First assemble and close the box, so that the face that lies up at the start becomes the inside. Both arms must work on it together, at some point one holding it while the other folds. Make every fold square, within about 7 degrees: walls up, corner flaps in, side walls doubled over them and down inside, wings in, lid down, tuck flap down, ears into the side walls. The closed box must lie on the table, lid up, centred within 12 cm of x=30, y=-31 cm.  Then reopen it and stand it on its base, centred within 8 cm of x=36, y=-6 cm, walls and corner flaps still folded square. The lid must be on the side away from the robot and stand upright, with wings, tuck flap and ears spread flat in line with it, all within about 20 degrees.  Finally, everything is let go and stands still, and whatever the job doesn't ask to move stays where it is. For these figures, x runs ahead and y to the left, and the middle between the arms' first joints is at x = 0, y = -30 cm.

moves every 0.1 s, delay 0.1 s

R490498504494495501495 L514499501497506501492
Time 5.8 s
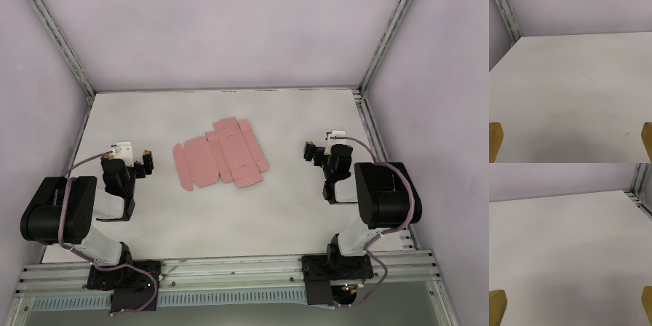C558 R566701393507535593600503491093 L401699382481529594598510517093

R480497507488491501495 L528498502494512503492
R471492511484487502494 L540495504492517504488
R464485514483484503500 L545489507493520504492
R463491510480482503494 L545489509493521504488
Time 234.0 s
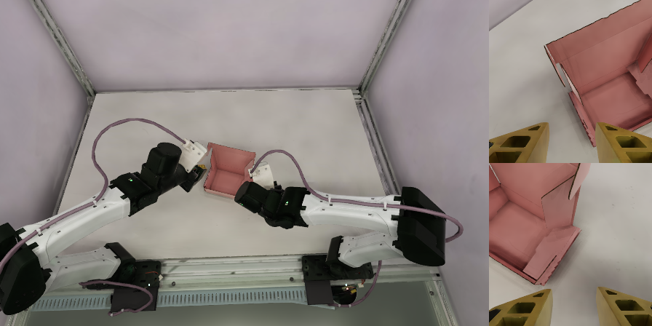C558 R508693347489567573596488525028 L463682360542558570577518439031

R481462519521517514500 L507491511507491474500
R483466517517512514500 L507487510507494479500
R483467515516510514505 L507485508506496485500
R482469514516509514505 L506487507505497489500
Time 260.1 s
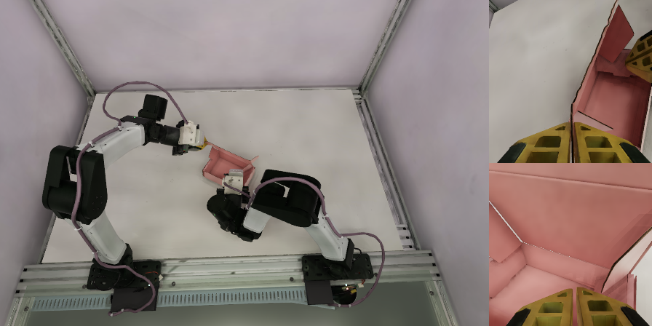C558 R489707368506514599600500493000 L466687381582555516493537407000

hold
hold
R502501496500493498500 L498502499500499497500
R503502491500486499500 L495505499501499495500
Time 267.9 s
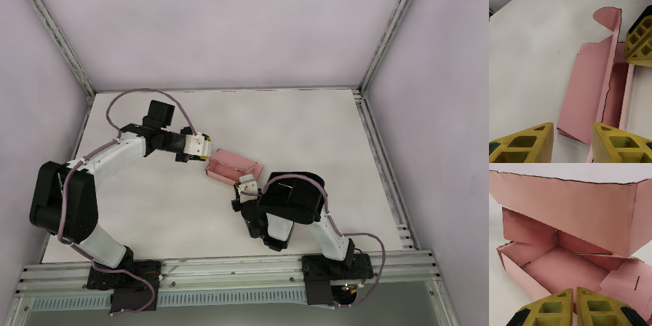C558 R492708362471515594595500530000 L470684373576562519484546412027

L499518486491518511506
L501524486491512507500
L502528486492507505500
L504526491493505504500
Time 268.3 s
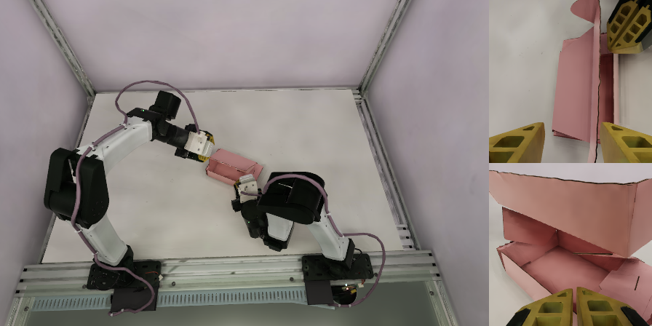C558 R492708362471515594595500530000 L470686373572569507468542415036

L505525492494504503500
L503523493494503502500
L503522495495503502500
L504522496495503502500
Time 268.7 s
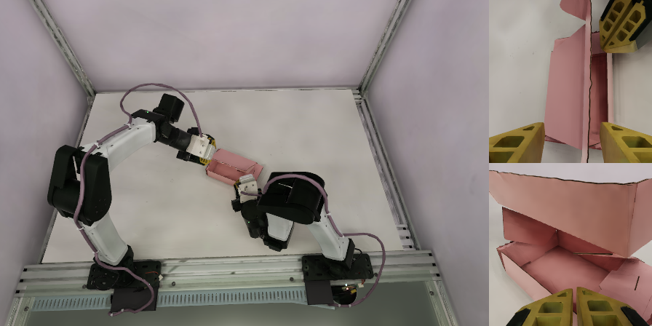C558 R492708362471515594595500530000 L471689372571570504467540414036

L505523497495503502500
L505523497495502502500
L504521496496502502500
L503519495495502502500
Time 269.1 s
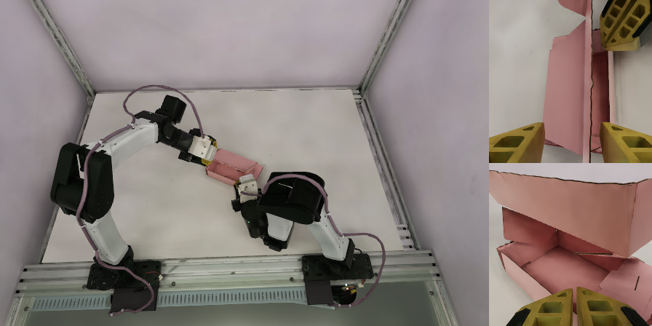C558 R492708362471515594595500530000 L472692373571570504466540415036

L502517495495502502500
L502516495495502502488
L502515495495502502488
L502515495495502502494
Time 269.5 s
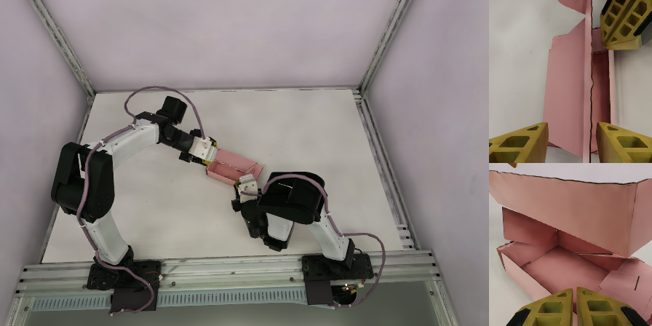C558 R492708362471515594595500530000 L472692373571570504466540415028

L501513495495502501500
L500507496497501501500
L500501496
L500499497499501500488
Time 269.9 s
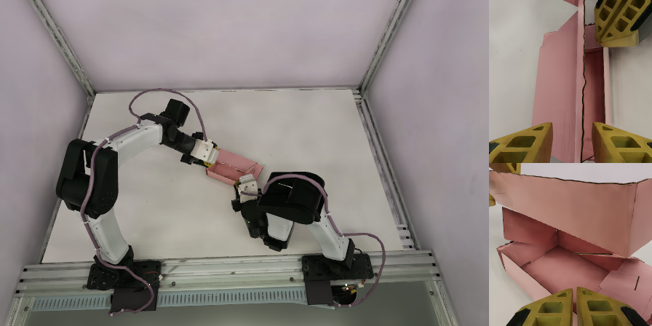C558 R492708362471515594595500530000 L473696372570571501465536414025

L500499498499501500488
L500499498499500500493
hold
hold
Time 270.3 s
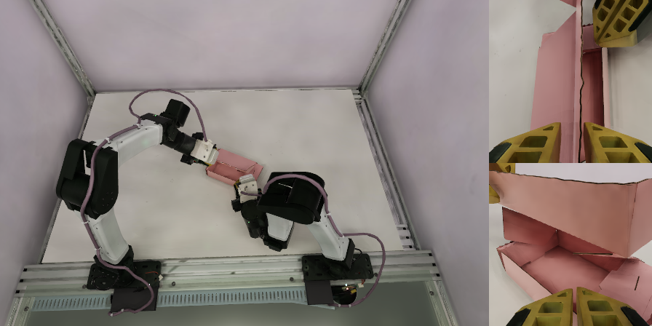C558 R492708362470515594595500530000 L473696372570571501464536414013

hold
L500499500500500499487
L500498500500500499487
hold
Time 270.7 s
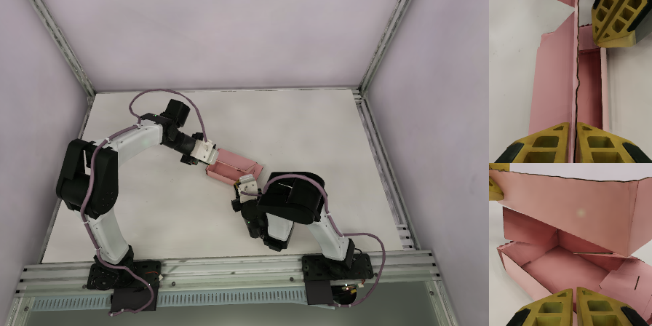C558 R492708362470515594595500530000 L473696372570571500464536414001

hold
hold
hold
hold
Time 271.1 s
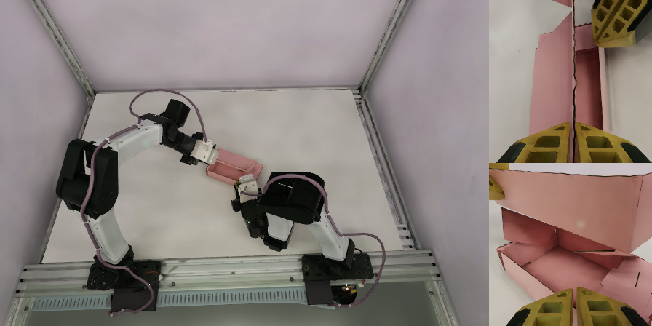C558 R492708362470515594595500530000 L473696372570571500464536414001

hold
hold
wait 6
L500499497501495499500
L500499494501490499500
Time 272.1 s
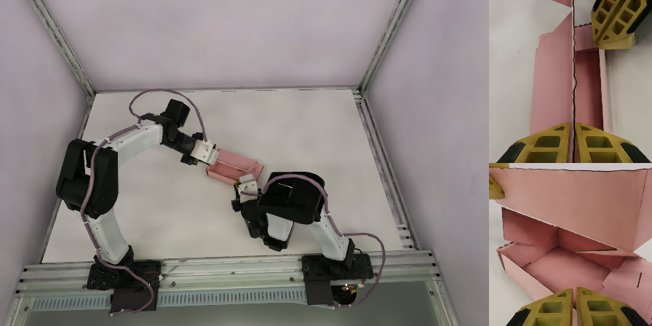C558 R492708362470515594595500530000 L473696371571571500464535414001

L499498492501486499500
L502492496503483499500
R499500502 L503491501505481500500
R497500504500499500500 L503493504506480500500
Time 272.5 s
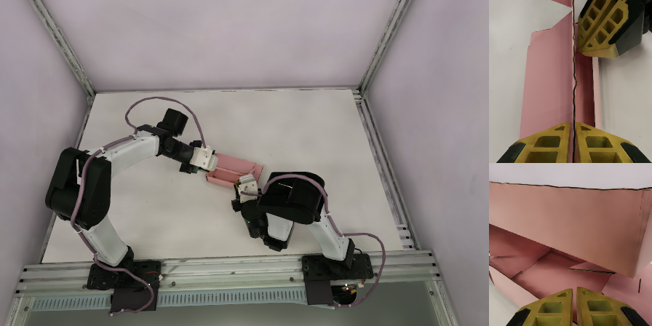C558 R492708362470515594595500530000 L472697365571570504474532409001

R497500503 L502494509506484501500
R497500505500498500500 L501495510506484501500
R496500507 L501495510506483501500
R496500507 L500495508506484501500
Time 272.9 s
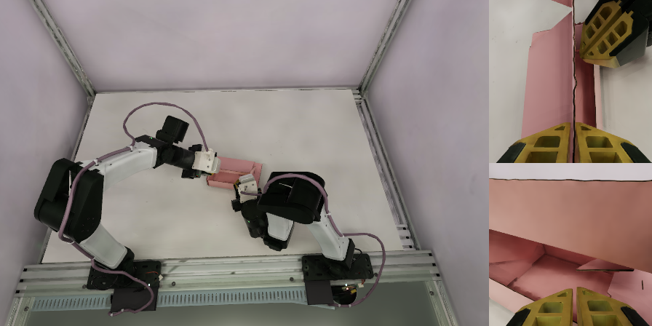C558 R492708362469515594595500531000 L473697363570571513485531406001

R495499507501498500500 L500493508506484501500
R493499507 L500492509507482501500
R494499507 L500493510507484501500
R494499506 L500492512507488500500
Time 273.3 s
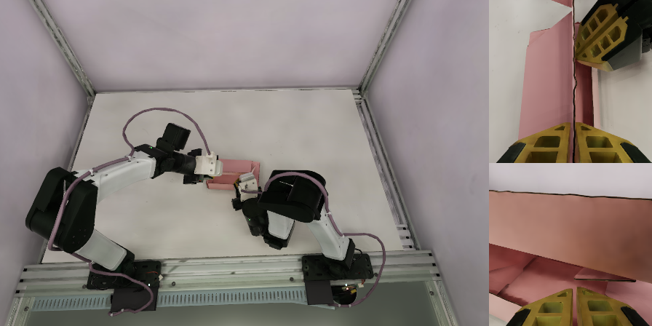C558 R492708363468516593595500532000 L474698360567572520495531405001

R495499505 L499492516507490500500
R495499505 L499493515507493500500
R496498505 L499493513507494500500
R496498505 L499493512507495500500
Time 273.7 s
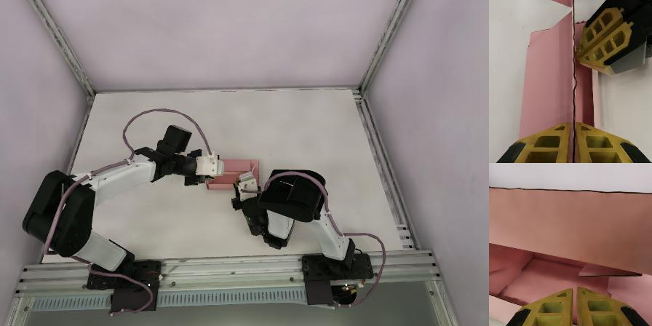C558 R491708363468516593594500533000 L474698361565572523500531405001

R497499504 L499493511506496500500
R498499502 L500494508505497500500
L501497505503499500500
R499498500 L501499502
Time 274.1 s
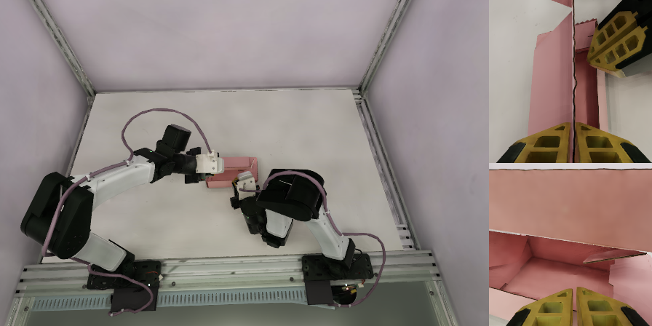C558 R490709364468516593594499533000 L473696363564571530504536407001

hold
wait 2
R500501502
R500504503
R500506504
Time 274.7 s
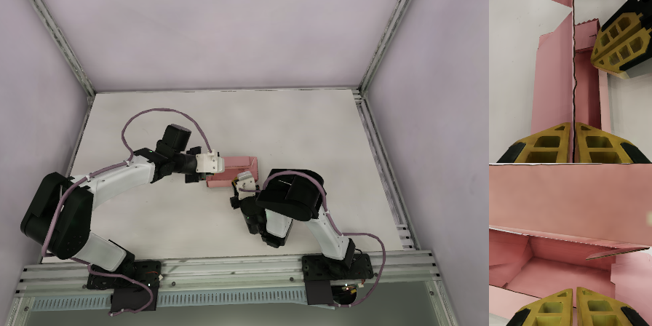C558 R490709364468515593594499533000 L473696364564571531504537407001

R500506503
R499505503
R500504502
R500504501
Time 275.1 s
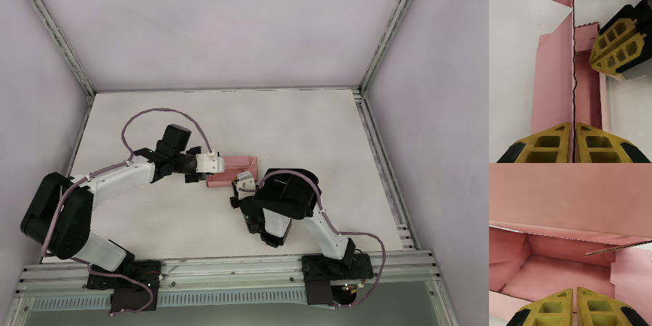C558 R490710365468515594595500532000 L473696364563571531504537407001

R501504500
R501504499
R501504499
R501504499
R501504499
R501504499
R501504499
R501504499
R501504500
R501504500
R501504499
R501504499
R501504499
R501503499
R501503499
R501503499
R501503499
R501503499
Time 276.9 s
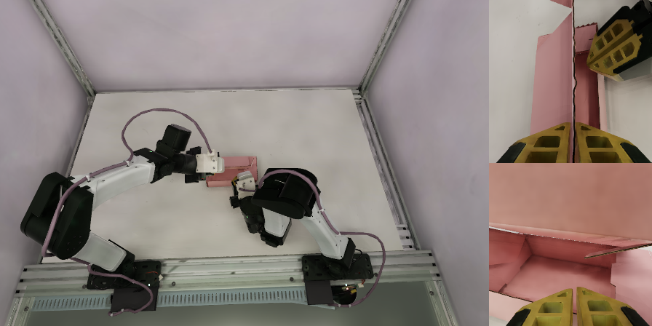C558 R490710366468514594595500533000 L473696364564571530504536407001

R501503499
R501503499
R501503499
R501503499
R501503500
R501503500
R501503499
R501502499
R501502500
R501502499 L499493505498499499500
L499487509496498499500
L500481514495498499500
L500478518494498499500
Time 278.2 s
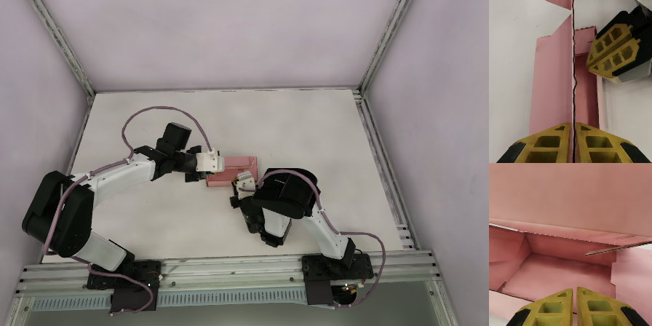C558 R490711366468515593595500533000 L474695364564571528504534406001

L500480519492499499500
L500482519491499499500
L500485518490500499500
L500486517490500499500
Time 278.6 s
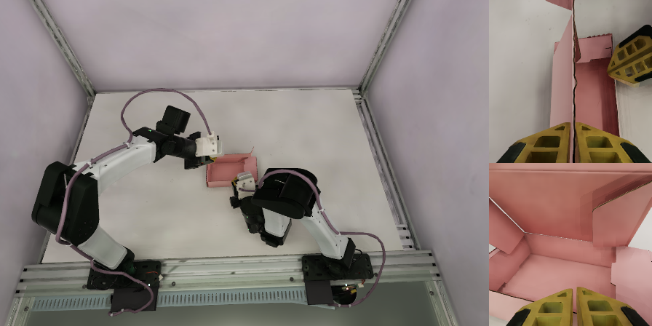C558 R490711366468515593595500533000 L473689371564573524505527404001

L501488517489500499500
L500490517488500500500
L500493510490500500500
L500495508490500499500
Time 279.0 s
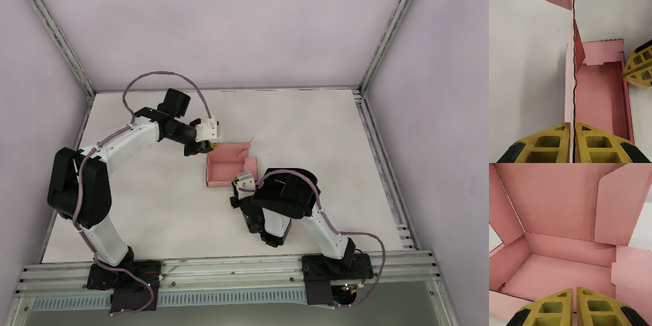C558 R490711366468515594595500533000 L473686378565574517505518402001

L499496506490499499500
L500495509491499500500
L500496506493499499500
L500497505493499499500
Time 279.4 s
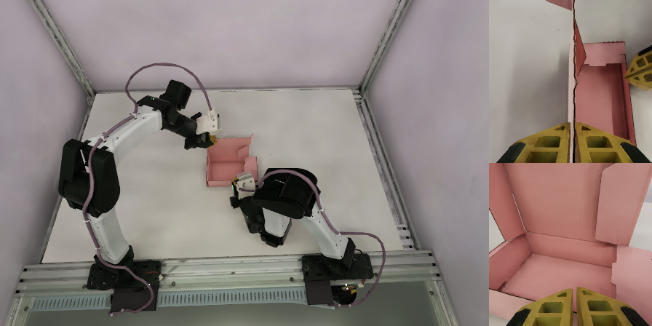C558 R490711366468515594595500533000 L473685382565575511504511401001

L499497505493499499500
L500497508493499499500
L500497508493499499500
L499497507493499500500
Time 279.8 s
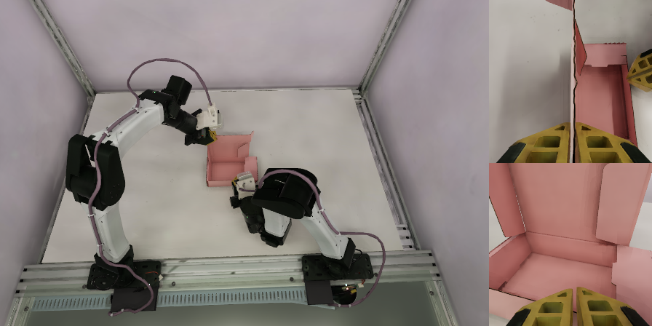C558 R490711366468515594595500532000 L473685384565576507504506400001

L500497503494499500500
L499498500495498499500
L499498498496498499500
L499498499497498499500
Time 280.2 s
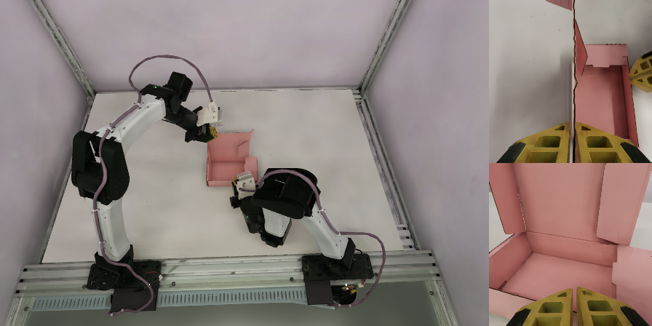C558 R490711366468515594595500532000 L473684385565576505504503400001

L499498499497498500500
L499498499497498500500
L499498500497498500500
hold
L499499502
